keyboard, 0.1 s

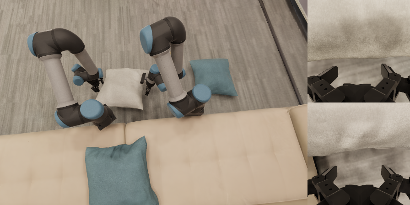R -54 1280 511, -23 96 -18, 18 23 96, 85. L -464 1367 568, 54 79 -28, -17 -22 -96, 85. Camera 1534, 0 95 30, 100 0 0

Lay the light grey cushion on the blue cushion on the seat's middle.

R> d1 r6 s2 l1 L> d3 r1 w1 e1 l1
